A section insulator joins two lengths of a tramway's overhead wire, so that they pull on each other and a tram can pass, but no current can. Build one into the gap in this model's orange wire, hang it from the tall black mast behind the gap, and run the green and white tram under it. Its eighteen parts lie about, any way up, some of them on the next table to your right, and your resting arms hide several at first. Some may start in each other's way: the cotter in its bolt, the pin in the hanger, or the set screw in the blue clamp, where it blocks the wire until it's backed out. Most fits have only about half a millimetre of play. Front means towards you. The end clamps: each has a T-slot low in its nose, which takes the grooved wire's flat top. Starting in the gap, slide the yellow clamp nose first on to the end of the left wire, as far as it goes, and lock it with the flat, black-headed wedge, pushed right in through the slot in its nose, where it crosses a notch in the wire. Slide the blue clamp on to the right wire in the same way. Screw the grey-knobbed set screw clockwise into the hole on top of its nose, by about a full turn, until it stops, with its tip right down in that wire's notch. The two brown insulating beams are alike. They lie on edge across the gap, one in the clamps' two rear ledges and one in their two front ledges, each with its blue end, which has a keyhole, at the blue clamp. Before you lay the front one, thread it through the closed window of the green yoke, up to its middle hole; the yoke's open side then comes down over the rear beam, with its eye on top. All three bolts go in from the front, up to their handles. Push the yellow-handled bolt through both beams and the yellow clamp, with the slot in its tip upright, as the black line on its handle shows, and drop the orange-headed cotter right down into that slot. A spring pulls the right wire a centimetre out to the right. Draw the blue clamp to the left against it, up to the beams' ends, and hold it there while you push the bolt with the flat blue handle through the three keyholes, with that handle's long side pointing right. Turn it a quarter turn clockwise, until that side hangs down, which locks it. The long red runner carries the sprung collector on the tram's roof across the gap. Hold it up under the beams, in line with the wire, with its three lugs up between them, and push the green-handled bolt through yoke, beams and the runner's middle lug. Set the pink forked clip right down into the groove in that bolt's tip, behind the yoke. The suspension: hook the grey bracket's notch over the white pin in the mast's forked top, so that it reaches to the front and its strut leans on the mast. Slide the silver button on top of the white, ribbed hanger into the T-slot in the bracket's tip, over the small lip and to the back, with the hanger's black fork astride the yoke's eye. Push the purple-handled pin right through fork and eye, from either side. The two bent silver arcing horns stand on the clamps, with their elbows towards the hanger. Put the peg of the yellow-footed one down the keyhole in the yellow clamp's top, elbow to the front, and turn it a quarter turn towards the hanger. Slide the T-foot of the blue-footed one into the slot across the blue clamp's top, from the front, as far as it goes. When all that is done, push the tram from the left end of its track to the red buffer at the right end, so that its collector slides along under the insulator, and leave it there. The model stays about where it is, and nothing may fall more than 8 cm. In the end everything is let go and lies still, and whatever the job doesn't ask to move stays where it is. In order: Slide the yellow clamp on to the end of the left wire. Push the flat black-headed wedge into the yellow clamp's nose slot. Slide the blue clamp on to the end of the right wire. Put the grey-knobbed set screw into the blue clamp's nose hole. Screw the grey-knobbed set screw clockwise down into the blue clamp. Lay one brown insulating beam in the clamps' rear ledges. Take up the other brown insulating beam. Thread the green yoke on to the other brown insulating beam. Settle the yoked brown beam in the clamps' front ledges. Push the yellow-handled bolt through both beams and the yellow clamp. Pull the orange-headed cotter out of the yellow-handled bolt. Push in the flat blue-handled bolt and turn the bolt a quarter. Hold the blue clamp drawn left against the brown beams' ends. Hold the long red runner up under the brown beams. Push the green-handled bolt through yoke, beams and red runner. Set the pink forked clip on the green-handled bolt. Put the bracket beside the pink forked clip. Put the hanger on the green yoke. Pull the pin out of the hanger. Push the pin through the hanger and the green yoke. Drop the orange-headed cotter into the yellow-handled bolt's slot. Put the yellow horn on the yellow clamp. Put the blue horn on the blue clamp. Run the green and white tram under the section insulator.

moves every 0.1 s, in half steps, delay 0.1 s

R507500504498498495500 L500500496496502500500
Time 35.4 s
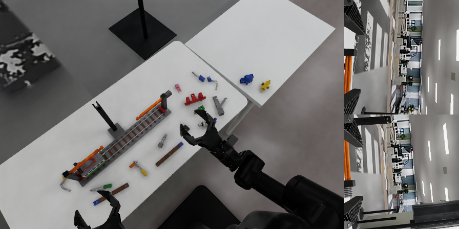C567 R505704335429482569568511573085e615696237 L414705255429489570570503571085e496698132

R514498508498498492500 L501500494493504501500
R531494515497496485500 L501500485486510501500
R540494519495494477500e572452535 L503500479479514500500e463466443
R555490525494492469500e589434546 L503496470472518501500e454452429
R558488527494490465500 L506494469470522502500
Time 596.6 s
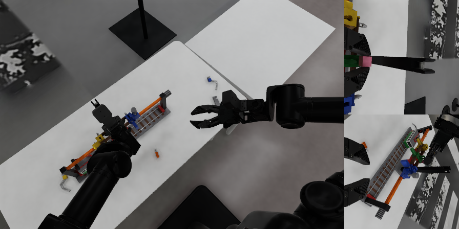C567 R513701328418556513516501599026e637622292 L427715329454570555576499565017e439637216

L500514500
L501516498
L500510500
L500508500e498518495
L501506498e498518495
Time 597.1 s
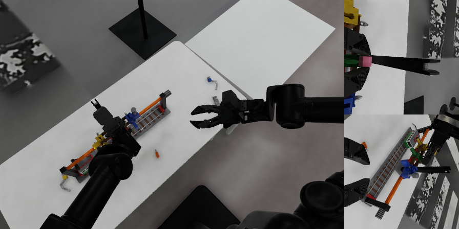C567 R513701328418556513516501599026e637622292 L427717329453568556576499565017e438639216

L501506498
L501506498
L501506498
L501506498
L501506498
L501504498
L501504498
L501506498
L501506498
L501504498
L501504498
L501504498
L501504498498502499514
L501504498498502499511
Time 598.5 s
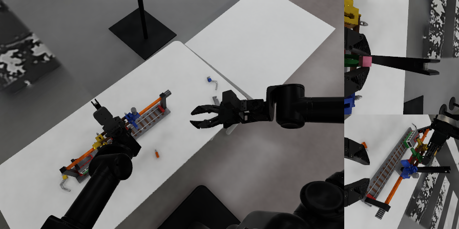C567 R513701328418556513516501599026e637622292 L427717329453568556576498565017e438640215

L501504498498500499509
L499496502
L498494504
L501494503
L501494503
L504490497
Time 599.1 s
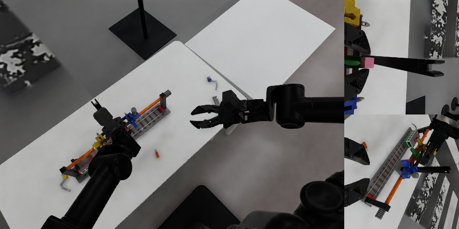C567 R513701328418556513516501599026e637622292 L427718329454569555576499565026e438641215

L509486491
L513476484
L518468480
L518470485
L514478487
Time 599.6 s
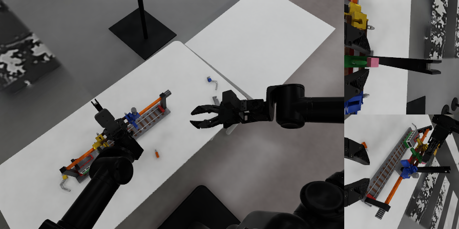C567 R513701328418556513516501599026e637622292 L430714325454569555576499565027e436639213

L506488494
L501494498e497506494
L499496502e497508496
hold
hold
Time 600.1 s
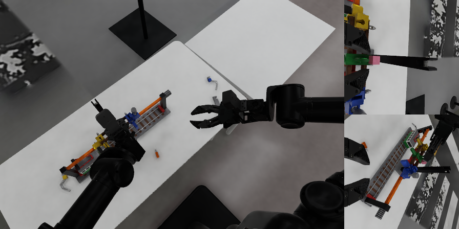C567 R513701328418556513516501599026e637622292 L432711325454569556576498565027e435638211

hold
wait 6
R506506506496504498513 L497488494502502501500
R511512508495508497513 L492478489
R523524520494516494511 L485458478502508501500
R533536523493522492505 L482440470504512502500
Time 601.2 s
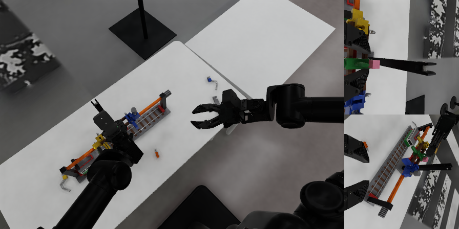C567 R514702329419557515520503598036e637622292 L430710322454569556577499564027e433637208

R525528513495516493500 L486454479504508502500
R524528511494514494500 L495458477504510502500
R529534518492520493500 L494454465504514502500
R536540522490522492500 L480444457504512502500
R536540522490522492500 L488450452504514500500
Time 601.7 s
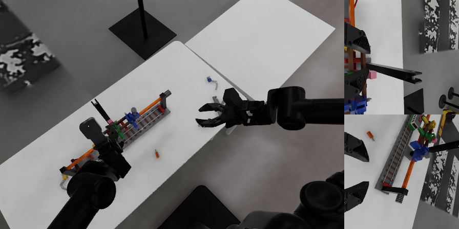C567 R521709334426563525537507593038e637622291 L425699313458567561582499557027e426631195

R538540523490524492500 L491454445506516501500
R534540521491522491500 L490460444505514503500
R532540520491520491500 L496468441504514502500
R534540521490522492500 L495474434504516502500
R534540521492522493500 L494478433504514502500
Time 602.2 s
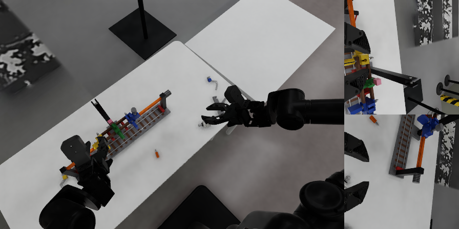C567 R530718341437570534555510583038e637623292 L422689299465564569589498547027e421626176

R532540520492522493500 L498484433504514502500
R534540521490522492500 L502490430504516502500
R534540521490522492500 L502494430502514501500
R533538523490522492500 L504500431502514501500
R534540521490522492500 L505504429504514502500
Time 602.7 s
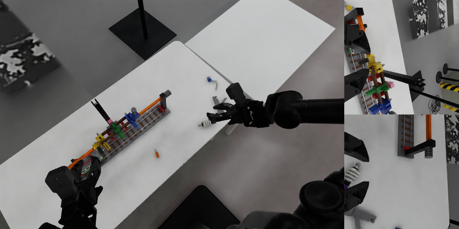C567 R539727347448576540571512569038e635626294 L420686282473561574594499535027e421625153

R533538523493522492500 L505508429504512502500
R534540521491522491500 L510514432502512501500
R532540520490522492500 L511518431503514499500
R533538523490522492500 L510520432503512499500
R534540521490522492500 L510526432502510501500
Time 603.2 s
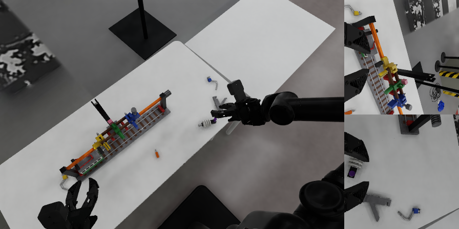C567 R547735353462582543585512552038e633629297 L421689264480559579597500524027e428629132

R535540524493524492500 L518532434502512501500
R534540521493522492500 L518536434501510498500
R531542519492520493500 L517534443501508498500
R528540520492518493500 L515532451501508498500
R524538518494516494500 L516526463501506498500
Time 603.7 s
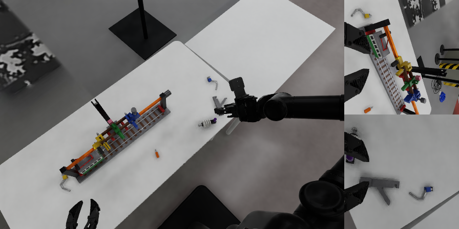C567 R555744359476587544594509534038e630633300 L422696249486557581599501516027e438634116

R515526510496510495500 L511518476
R512524507497506496500 L512512486501504498500
R508522507496506498500 L508508489
R509524505496506498500 L508508489
R507520504 L507508492
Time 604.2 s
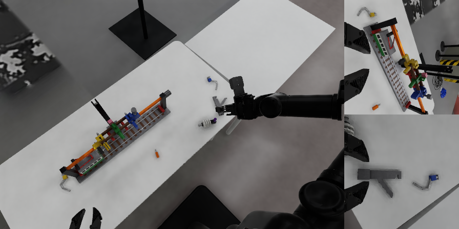C567 R558750362481588543596508526038e627637302 L424700243488557582599501514027e443635111

R506520501498504499500 L508508493
R504514500 L506504497
R501514498 L507502499
R500516500 L506500501
R500518500 L506500501
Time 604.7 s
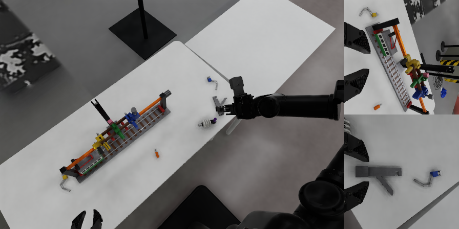C567 R559753363483589543597508524038e626638303 L424701242488557582599501514027e445635110

R501512498 L506500501
R501506498 L506500501
R499504497
R499504497
R499504497
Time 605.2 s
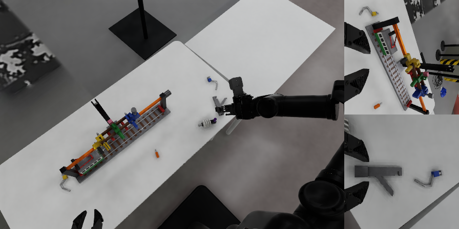C567 R559754363483589543597508524038e625639303 L425701242489556582599501513027e445635110

R499504497
R502504496
hold
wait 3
R498504504
R497510505499500497500
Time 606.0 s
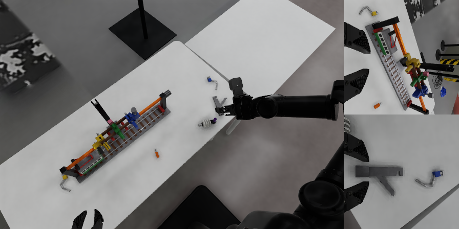C567 R559755363483589542597507524038e625640303 L425701242489556582599500513027e445635110

R496520507
R492524510498498499500
R497524510
R500524509
R499522506
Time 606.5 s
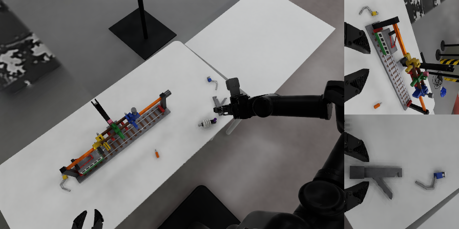C567 R558760365483589542597507524038e622643305 L425701242489556582599500513027e445635110

R497522505
R500518504
R501514503
R501510503
R499508502
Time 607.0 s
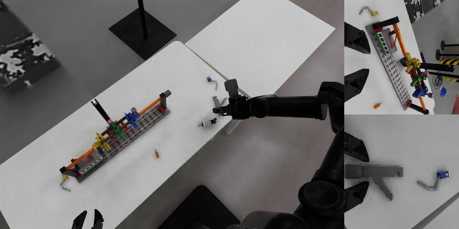C567 R557764366483590541597507524038e620646306 L425701242489556582599500513027e445635110

R499504502498500499462
R500502500498500499462
R499498502500500500469
R498498504502500501479
R499498502500500500479
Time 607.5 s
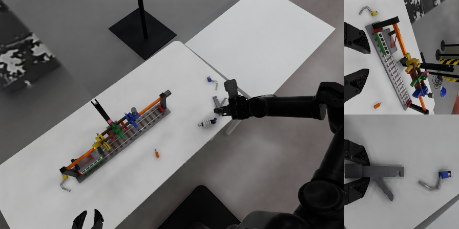C567 R558765366484590541597506524022e619646306 L425701242489556582599500513027e445635110

R498498499500500500479
R497496501
R499492502
R499486502
R501480503
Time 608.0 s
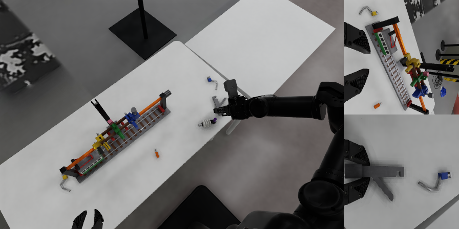C567 R557764366484590541597506525022e620646306 L425701242489556582599500513027e445635110

R501472503
R500466500
R501460498
R499458497
R501464498
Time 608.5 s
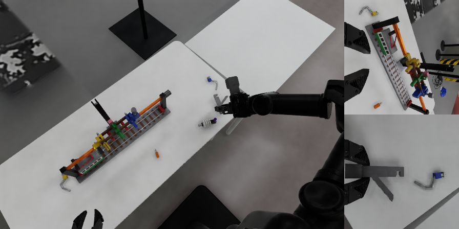C567 R558757366484590541597506524022e622642305 L425701242489556582599500513027e445635110

R498472499
R500484500
R499492502
hold
hold
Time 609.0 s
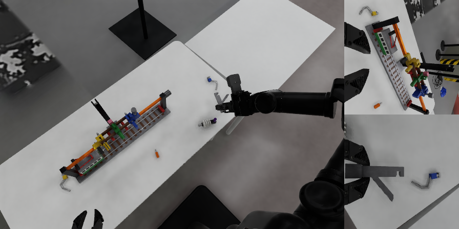C567 R558753365484590541597506525022e624640304 L425701242489556582599500513027e445635110

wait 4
R490492497498500504490
R481484494497500505490
R461466488496498511490
R446452482493496517490
R427438478490494522490
R417430477488494526490
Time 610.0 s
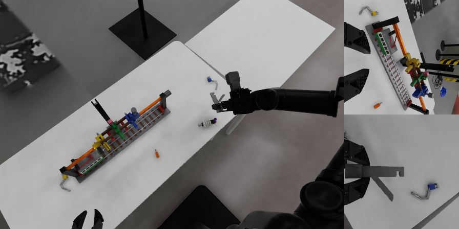C567 R549745362475590536595516525022e625638304 L425701242489556582599500513027e445635110

R411426474489494528490
R411428474489496528490
R411434471487494527490
R408434472487494527490
R406436471487494527490
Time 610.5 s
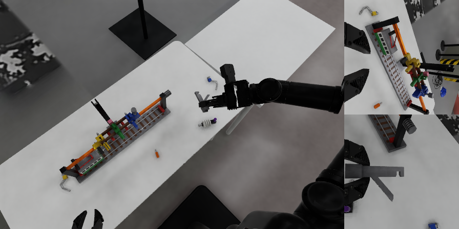C567 R528728355453585524587541526022e625636304 L425701242489556582599500513027e445635110

R406438471489494528490
R404440470486494529490
R405440469486494529490
R418450475488494526490
R432460479491494520490
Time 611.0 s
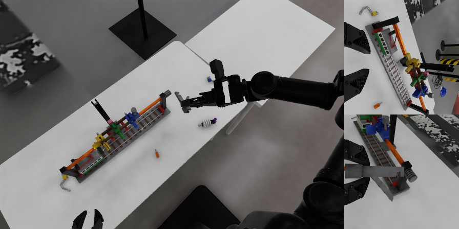C567 R504713347432572512573564523022e621638307 L425701242489556582599500513027e445635110

R437464481492496518490
R434462480491496520490
R434464480491496520490
R435466480491496520490
R435466480491496520490
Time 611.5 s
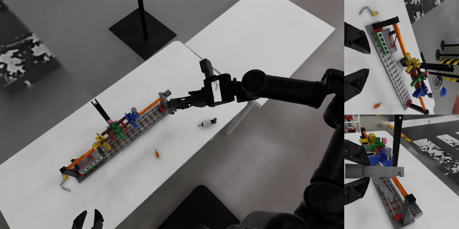C567 R488704341420560503559578520022e615641310 L425701242489556582599500513027e445635110

R435466480489498519490
R434466480488498521490
R434468480490496522490
R434474480491496520490
R434474480489496519490
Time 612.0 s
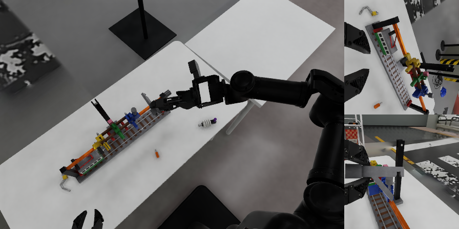C567 R472695336410544496543589515022e608645313 L425701242489556582599500513027e445635110

R435474478489496519490e457512513
R435474478489496519490e455512512
R435478478489496519490
R433480477488496521490
R435482478489496519490
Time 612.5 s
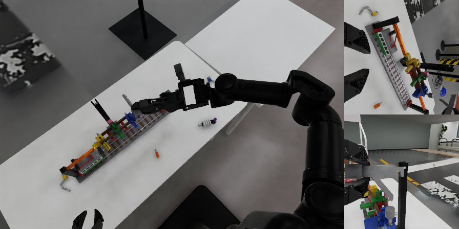C567 R455687330404526489526596507022e597650316 L425701242489556582599500513027e445635110

R435484478489496519490
R431482480490496522490
R434488482489496519490
R444494485491498516490
R469498494495500509490
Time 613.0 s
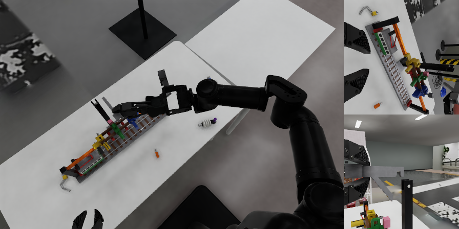C567 R439682325402508484508600499022e583656316 L425701242489556582599500513027e445635110

R473504499497498505490
R470504504496498507490
R467502502496500507490
R476504503
R484506505499500502490
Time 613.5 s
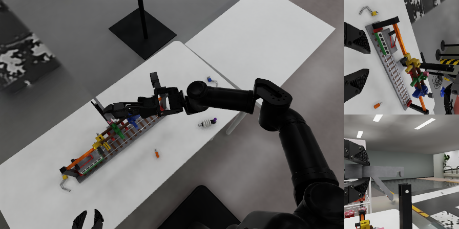C567 R431682325401501483502600496022e574659315 L425701242489556582599500513027e445635110

R487506507
R488510509
R489508508
R489508508
R490508506
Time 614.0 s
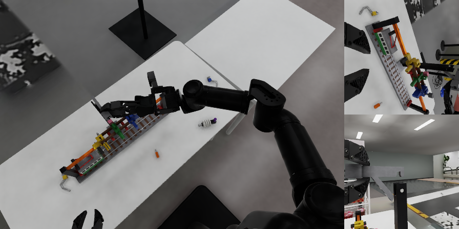C567 R429683327401500483501600496022e570660314 L425701242489556582599500513027e445635110

R494506503
R498504499
hold
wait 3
R497504496498498504490
R496506495497498505490
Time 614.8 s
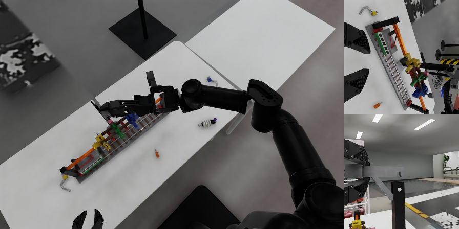C567 R428684327401500483501600496022e568660314 L425701242489556582599500513027e445635110

R497510496496498503490
R497508496495498504490
R498506499
R499506497
R500502500
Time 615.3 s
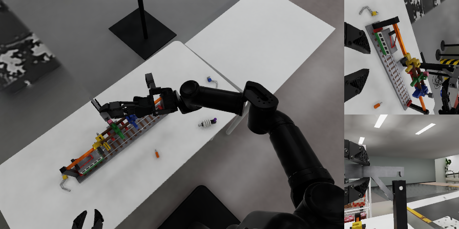C567 R427685327402496482498600493022e565661313 L425701242489556582599500513027e445635110

hold
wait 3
R500502500501502498490
R502504501
R502508501
R502510505498504499490
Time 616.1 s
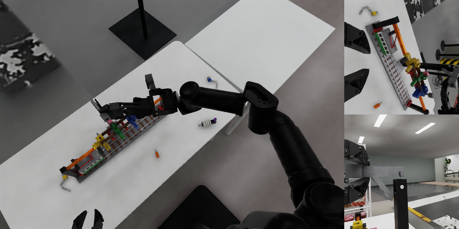C567 R427685326402497482498600493022e566661313 L425701242489556582599500513027e445635110

R500512504
R500514500
R500512504
R499510502
R500508500
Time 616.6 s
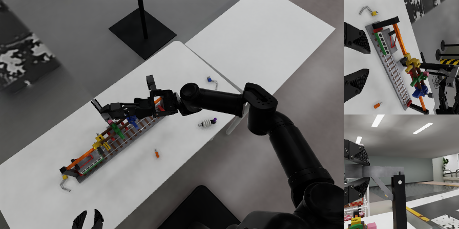C567 R427688327401497484498600493022e565662312 L425701242489556582599500513027e445635110

R500504500
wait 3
R499504502
R500506504
R499512502
R501514503502500501490
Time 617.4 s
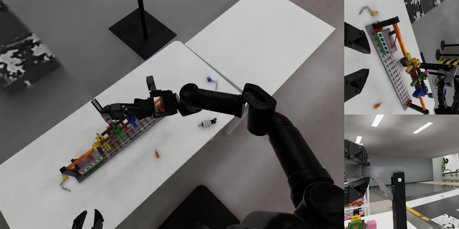C567 R427689327401497484498600493022e565663312 L425701242489556582599500513027e445635110

R501514503
R501514503
R499514502
R499512502
R501512503
